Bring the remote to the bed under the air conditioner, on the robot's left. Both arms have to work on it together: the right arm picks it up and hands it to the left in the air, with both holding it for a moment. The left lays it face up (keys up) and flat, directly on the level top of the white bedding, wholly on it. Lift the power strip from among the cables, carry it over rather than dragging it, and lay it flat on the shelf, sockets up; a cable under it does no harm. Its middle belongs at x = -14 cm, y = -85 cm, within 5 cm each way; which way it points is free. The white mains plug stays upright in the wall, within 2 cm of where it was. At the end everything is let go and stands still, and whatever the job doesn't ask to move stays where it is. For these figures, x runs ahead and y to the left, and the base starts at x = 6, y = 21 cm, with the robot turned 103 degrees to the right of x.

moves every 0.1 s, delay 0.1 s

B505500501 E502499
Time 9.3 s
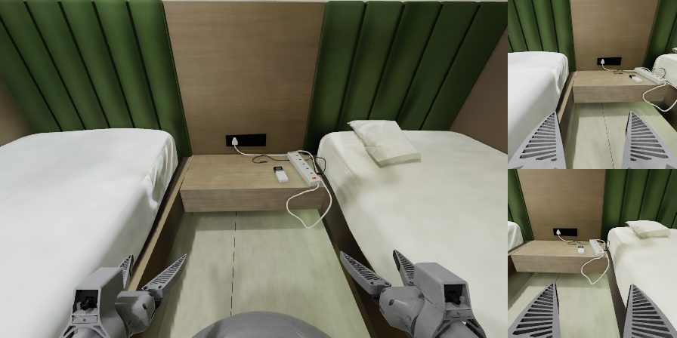C533 R571613326501537593600497500119e551561166 L444616326502539592600500498119e455561165 E500533

B510500500
B515500500
B519500501
B521500501
B521500501
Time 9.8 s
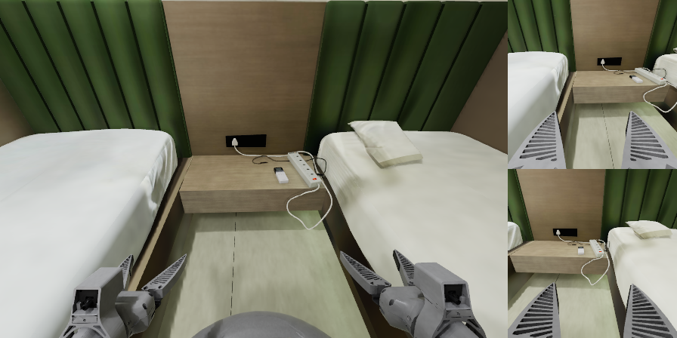C534 R569613328500537593600497501119e550561168 L442616327501539592600500499119e454561166 E500533

B521501500
B521501500
B521501501
B522501501
B522501501
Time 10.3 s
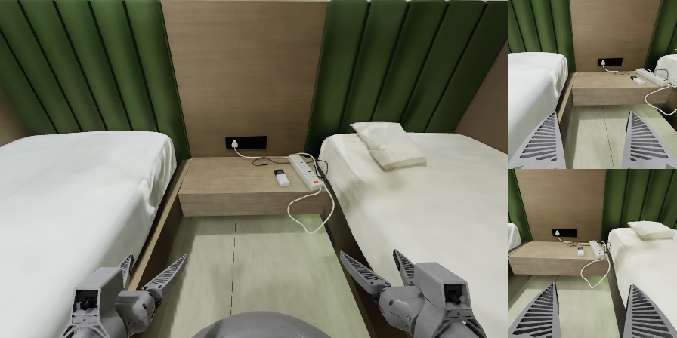C534 R570613330500537593600497501119e552562170 L443617330501539592600500499119e455561169 E500533

B522501500
B522501500
B522501501
B522501501
B521502500
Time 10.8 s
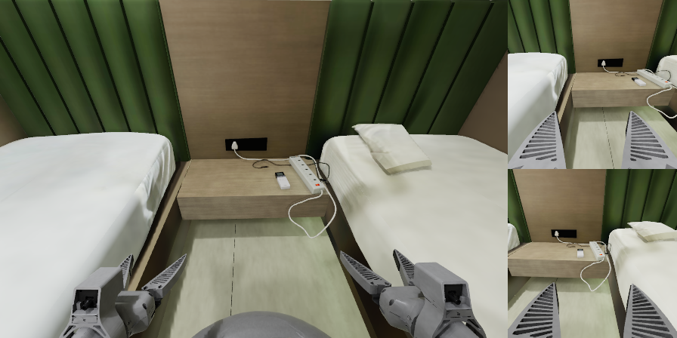C534 R567610327500537593600497501119e548559166 L439614326501539592600500499119e452559165 E500533

B521502500
B521502500
B521502500
B522502501
B522502501
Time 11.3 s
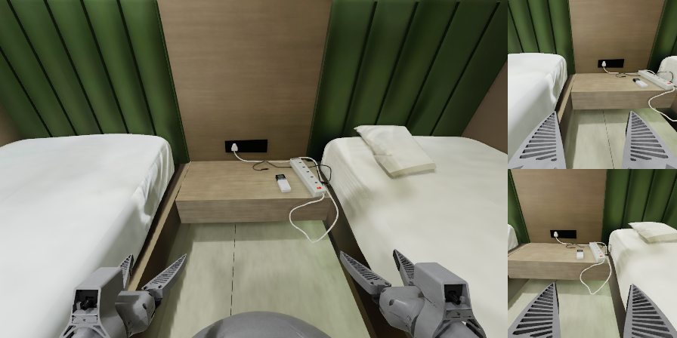C533 R571613329500537593600497501119e552562168 L444616328501539592600500499119e456561167 E500533

B522502501
B522502501
B522502500
B522502500
B522502501
